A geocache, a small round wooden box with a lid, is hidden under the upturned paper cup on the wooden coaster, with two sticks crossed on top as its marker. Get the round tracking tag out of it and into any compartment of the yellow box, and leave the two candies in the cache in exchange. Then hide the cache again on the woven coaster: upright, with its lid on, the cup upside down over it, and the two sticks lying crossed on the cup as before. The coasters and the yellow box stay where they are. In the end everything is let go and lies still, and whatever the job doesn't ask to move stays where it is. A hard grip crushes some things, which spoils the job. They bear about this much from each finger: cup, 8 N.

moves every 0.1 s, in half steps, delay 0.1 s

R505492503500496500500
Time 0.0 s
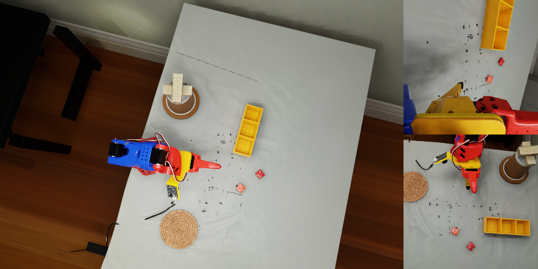C581 R502686256558581490420558512115

R510484506498492500500
R514464536496466501489
R512452567495440505489
R499450588495422507478
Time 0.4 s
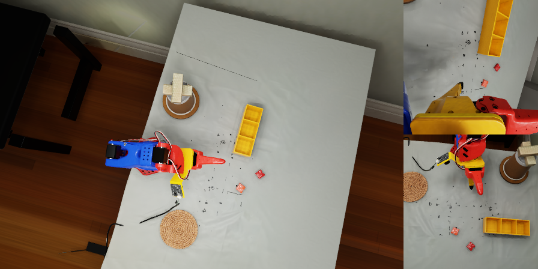C581 R504681260557582498418557502109

R482454598492414510484
R466454599491410508477
R455452596491410506484
R439452587492408502477
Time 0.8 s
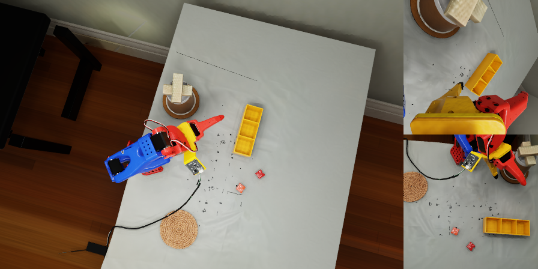C581 R501671280547584526429554454083

R427452579494408499484
R420458566504414491478
R416464557517416484485
R426494534499430494484
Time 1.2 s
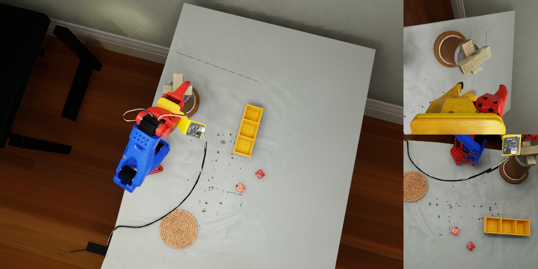C581 R487662296526583548470555422056

R436520518480444502491
R463528508476466503494
R484528503480484502500
R494518499488492501500
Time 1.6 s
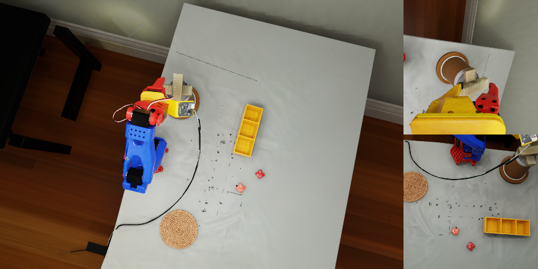C581 R477664300511587548493549413043

R493508497494492499500
R496502499498494498500
R495502497496494499500
R495504497496494499500
R496502499498494498500
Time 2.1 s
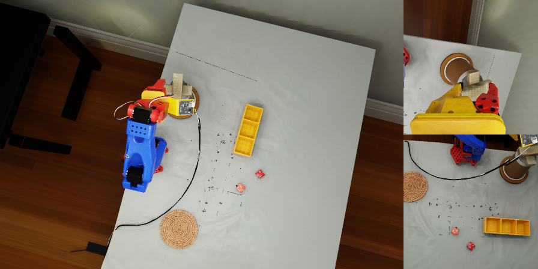C581 R477665300510589545494545411043

hold
hold
hold
hold
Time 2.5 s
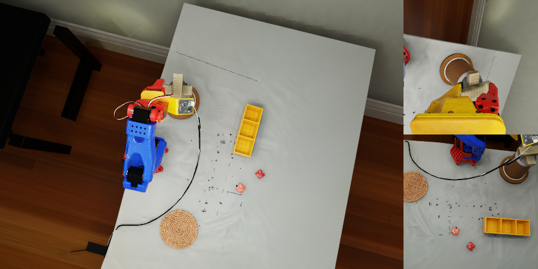C581 R476666300509589545496545411043

hold
R504498507494500499500
R507498515486500501500
R510514518474500504500
R510530518462500506500
R506534511467502507500
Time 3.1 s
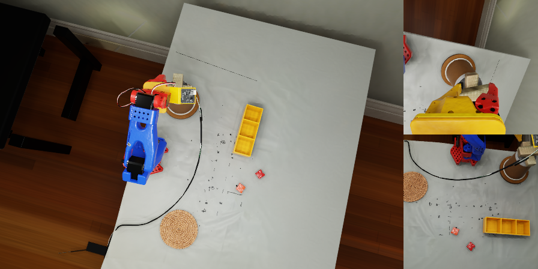C581 R477668303507595531498531405043

R504534501477502505500
R503516505490500502489
R501502512498500500489
R500498510502500500461
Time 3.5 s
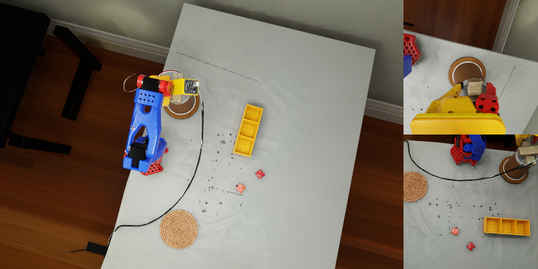C581 R477674304503599515498515401036

R501498506502502500467
R501498504502502500476
R501498504502502500476
R500498502502500500476
